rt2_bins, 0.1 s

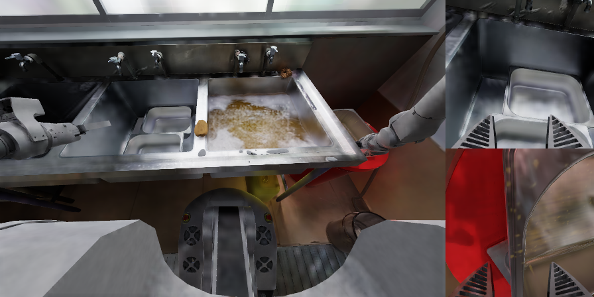R 461 -753 -181, 36 -51 -78, 93 8 37, 66. L 409 505 63, 79 -3 -61, 8 -98 15, 61. Base. Head 0 57. Camera 44 25 449, 55 0 -83, 0 -100 0

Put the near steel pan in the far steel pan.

0 128 126 125 129 127 126 115 128 128 127 128 129 128 122 128 128 128 128 128
